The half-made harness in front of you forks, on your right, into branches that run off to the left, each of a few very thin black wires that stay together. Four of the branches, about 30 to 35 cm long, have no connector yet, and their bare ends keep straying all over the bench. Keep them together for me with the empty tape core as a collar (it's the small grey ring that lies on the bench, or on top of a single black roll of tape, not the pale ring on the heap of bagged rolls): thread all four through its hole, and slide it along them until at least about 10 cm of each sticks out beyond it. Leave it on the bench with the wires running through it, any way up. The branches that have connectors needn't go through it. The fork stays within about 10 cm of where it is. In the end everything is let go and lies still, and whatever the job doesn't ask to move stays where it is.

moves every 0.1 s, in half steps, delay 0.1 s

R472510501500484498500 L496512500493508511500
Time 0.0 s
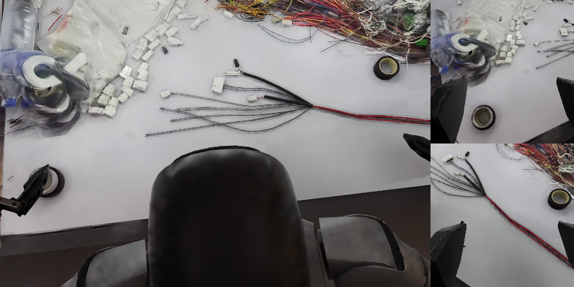C577 R584647293448557564581508558080e582632228 L432626273521558579597500474080e431623208

R441518505501468494500 L492524497486518523500
R445516503501470494500 L490520499488514523500
R440518503501468494500e506484499 L490520501488516525500
R431520504501462494500e510478501 L490524501485520529500
R441514505502468498500 L490520501488516525500
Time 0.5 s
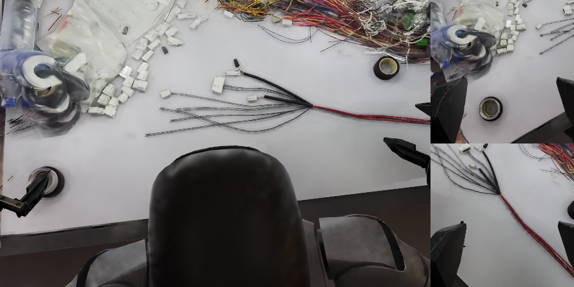C577 R575651293440560553569506572080e582632229 L431631272521568570593508464080e432620206

R437512506504468498500 L490520501488518527500
R431518506502464496500 L490524501485522531500
R444514503502470496500e511484515 L492520499488518525500
R442518503501468494500e512480519 L490520501488518527500
R430518502500462496500 L488524499485520529500
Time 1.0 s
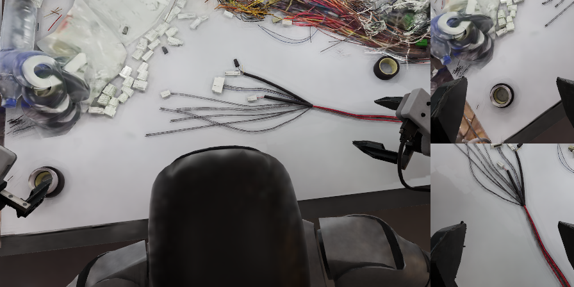C577 R562654294431562537550503586080e584630232 L430636272518578559585518450080e431615206

R441512505502470500500 L490520499488516525500
R442518501500468498500 L490520501488518527500
R436522502500464496500 L488524501483522531500
R425526505501458492500 L486530499481526536500
R427532503499458494500e502494562 L484530499480526538500
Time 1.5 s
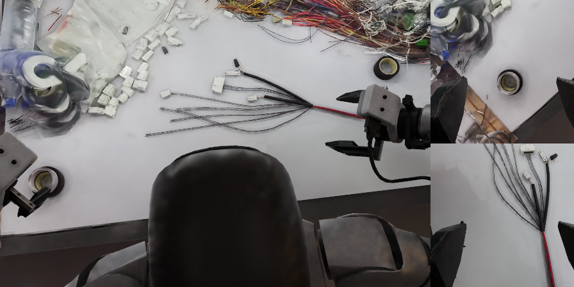C577 R548658296426564519526501597080e585629240 L428642271510588547572526436080e431612208

R433536504499460494500e496498564 L484530501480528538500
R439538505496462496500 L484530501480528538500
R445538507498466496500 L482530500483528537500
R449538507497468494500 L482528500482528539500
R455540506497468494500 L484528503482528539500
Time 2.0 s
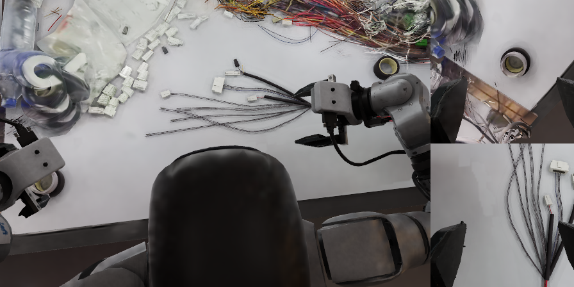C577 R534664299426567498497500600080e583631255 L425650270494595530550528418080e429607212

R457538510499468492500 L484526503482528539500
R459538510499468492500 L482526502483526537500
R459536514501468492500e465506559 L482526504483526537500
R475524508498480496500e480494540 L482526504483526537500
R490514501498490498500 L482524504484528539500
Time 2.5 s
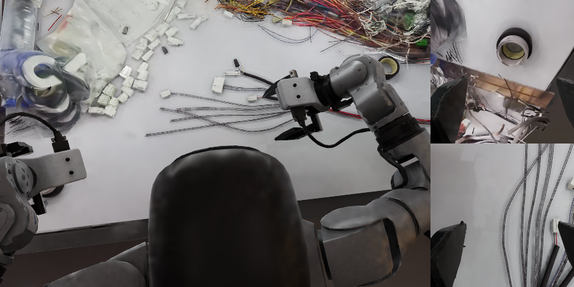C577 R524672301432571481474501596080e576635267 L423658270475596516525522406080e427603219

R494500497 L482524504484526539500
R494492503 L483522507485528537500
R493490505 L483520507487524535500
R493490505 L483514507491522531500
R495492506e505482509 L487510509494518526500
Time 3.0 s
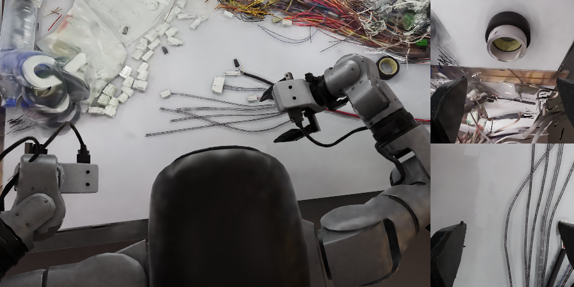C577 R524673301433571478471503596080e575634268 L420665269454589508501509400080e425604229

R498496504e505480507 L491502507499512516500
L491500507499508514500
R496502498 L491502505497508514500
L492506503495510516500
L490506503497512516500
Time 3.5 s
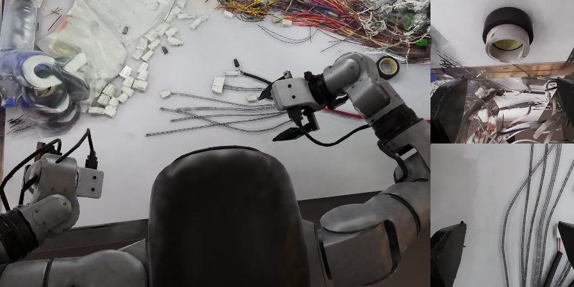C577 R523673301433570478471502596080e576632269 L419667270445583507491503400080e425606235

L492506503497512514500
L493500505499508510500
L497496506501504506500
Re504488502 L498494504
Re504490502 L500496504
